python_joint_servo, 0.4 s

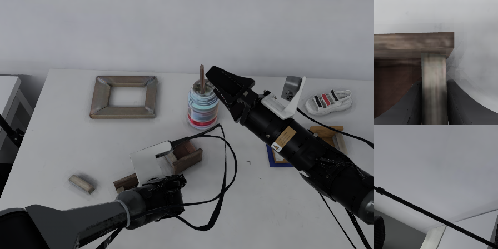R joints 30 89 -56 -31 -41 92, 371 4 332, 64 76 13, 39 -18 -90, 84. L joints -46 101 -54 39 46 -103, 297 142 36, 41 25 -88, 48 -88 -3, 16. Camera -5 38 762, 56 3 -83, 6 -100 0
right.servo_j([0.522, 1.561, -0.982, -0.534, -0.720, 1.609])
right.gripper.move(0.084)
left.servo_j([-0.800, 1.770, -0.938, 0.680, 0.811, -1.793])
left.gripper.move(0.016)

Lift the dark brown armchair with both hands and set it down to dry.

left.servo_j([-0.724, 1.611, -1.014, 0.511, 0.792, -1.248])
left.gripper.move(0.012)
